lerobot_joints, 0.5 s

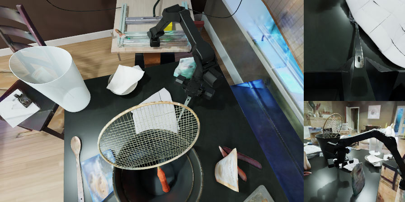R joints 27 125 105 -57 19 56, 449 167 94, 35 -20 -92, -51 -86 -1, 20. Camera 826 -6 834, -44 -2 -90, 1 100 -2
{"j1.pos": 27.2, "j2.pos": 125.4, "j3.pos": 105.3, "j4.pos": -56.7, "j5.pos": 19.3, "j6.pos": 55.5, "grip.pos": 24}

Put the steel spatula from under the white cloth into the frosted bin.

{"j1.pos": 26.9, "j2.pos": 125.7, "j3.pos": 105.7, "j4.pos": -56.8, "j5.pos": 19.3, "j6.pos": 55.1, "grip.pos": 34}
